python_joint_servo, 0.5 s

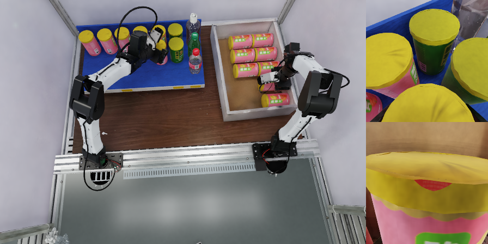R joints -11 103 67 -49 -1 -102, 327 -461 36, 8 -1 -100, 100 2 8, 69. L joints -29 118 88 -5 9 6, 501 99 145, 64 -52 -56, -63 -77 -1, 79. Camera -181 21 1031, 32 -1 -95, -6 -100 -1
right.servo_j([-0.187, 1.804, 1.163, -0.852, -0.017, -1.779])
right.gripper.move(0.069)
left.servo_j([-0.501, 2.067, 1.540, -0.082, 0.152, 0.111])
left.gripper.move(0.079)

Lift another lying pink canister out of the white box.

right.servo_j([-0.063, 1.661, 1.256, -0.907, -0.188, -1.542])
right.gripper.move(0.058)
left.servo_j([-0.487, 1.902, 1.462, -0.177, 0.168, 0.119])
